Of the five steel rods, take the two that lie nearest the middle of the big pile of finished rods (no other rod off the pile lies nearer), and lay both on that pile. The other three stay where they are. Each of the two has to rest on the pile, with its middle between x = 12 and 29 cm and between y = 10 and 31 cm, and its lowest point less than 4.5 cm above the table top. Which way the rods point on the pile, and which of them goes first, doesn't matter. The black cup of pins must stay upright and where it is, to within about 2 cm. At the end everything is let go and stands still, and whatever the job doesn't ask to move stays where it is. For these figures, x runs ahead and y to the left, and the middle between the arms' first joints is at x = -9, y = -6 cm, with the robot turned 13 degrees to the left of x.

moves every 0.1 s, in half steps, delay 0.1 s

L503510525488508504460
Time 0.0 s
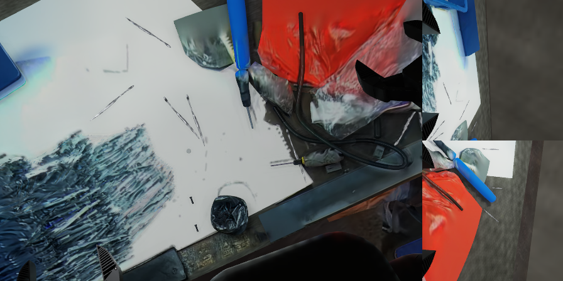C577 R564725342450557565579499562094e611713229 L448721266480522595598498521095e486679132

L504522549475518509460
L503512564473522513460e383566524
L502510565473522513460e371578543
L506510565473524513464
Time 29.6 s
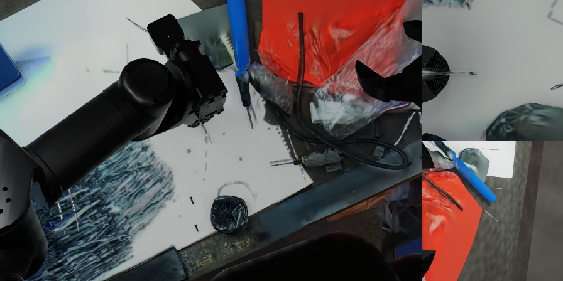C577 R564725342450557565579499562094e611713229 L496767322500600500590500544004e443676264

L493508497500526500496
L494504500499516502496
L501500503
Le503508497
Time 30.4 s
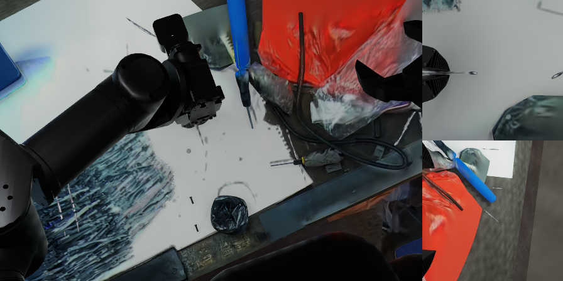C577 R564725342450557565579499562094e611713229 L495768322499600500595501532004e443676264

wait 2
L503500499501502498519
L502500501501502498519
L500498500500500500516
L500494500500500500507
L503460497
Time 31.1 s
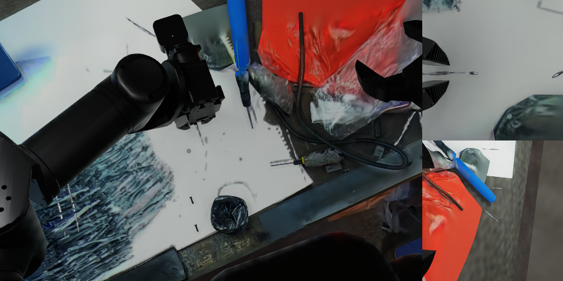C577 R564725342450557565579499562094e611713229 L495768322500600500595500531021e442675264

L502426494
L506406491
L505406483
L505444487
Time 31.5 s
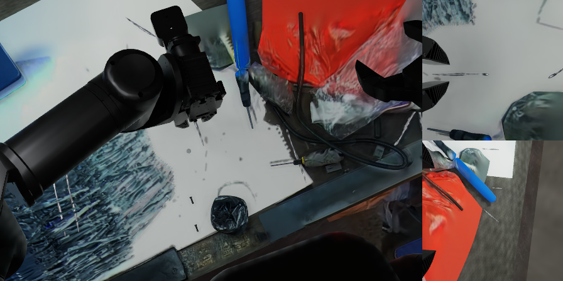C577 R564725342450557565579499562094e611713229 L495755319499600499595501532022e438671263

L504480500
hold
hold
hold
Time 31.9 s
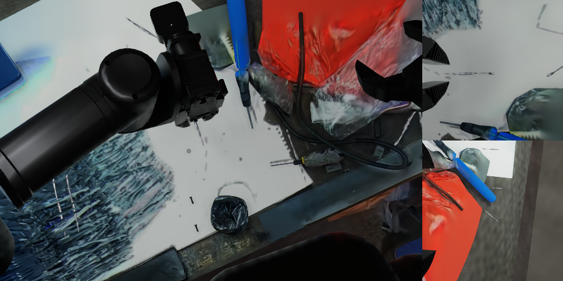C577 R564725342450557565579499562094e611713229 L495750318500600500595500531022e435669262

hold
hold
hold
hold
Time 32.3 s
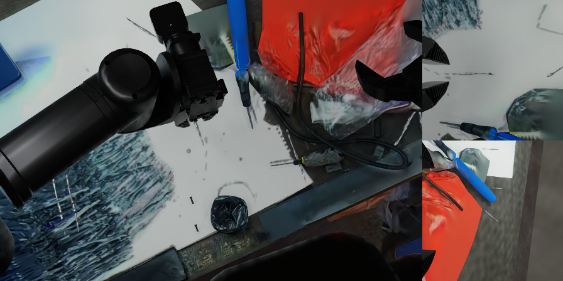C577 R564725342450557565579499562094e611713229 L495750318500600500595500532022e435669262

hold
hold
hold
hold
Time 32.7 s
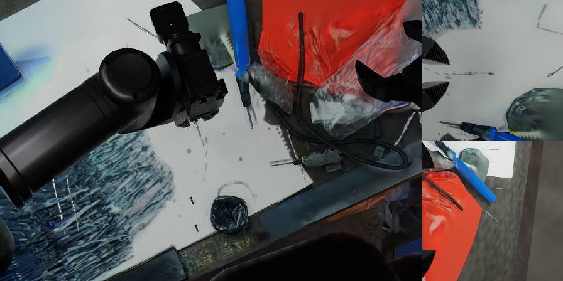C577 R564725342450557565579499562094e611713229 L495750318500600500595500532022e435669262

hold
hold
hold
hold
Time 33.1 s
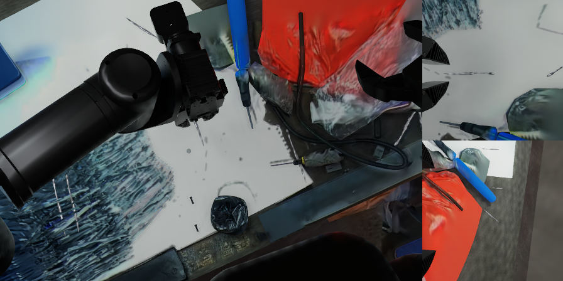C577 R564725342450557565579499562094e611713229 L495750318500600500595500532022e435669262

done
